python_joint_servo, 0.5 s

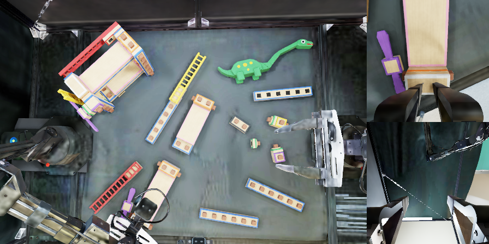R joints -1 -52 63 -2 -24 2, -7 -162 361, -2 98 20, -100 -2 0, 60. L joints -40 10 18 0 62 -102, -245 188 76, 1 0 -100, -49 -87 0, 11. Camera -6 5 862, 10 6 -99, 0 -100 -6
right.servo_j([-0.012, -0.908, 1.104, -0.026, -0.416, 0.036])
right.gripper.move(0.060)
left.servo_j([-0.701, 0.169, 0.310, 0.001, 1.089, -1.775])
left.gripper.move(0.011)

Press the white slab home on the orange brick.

right.servo_j([-0.042, -0.834, 1.052, -0.022, -0.175, 0.095])
right.gripper.move(0.055)
left.servo_j([-0.699, 0.148, 0.295, -0.009, 1.124, -1.776])
left.gripper.move(0.012)
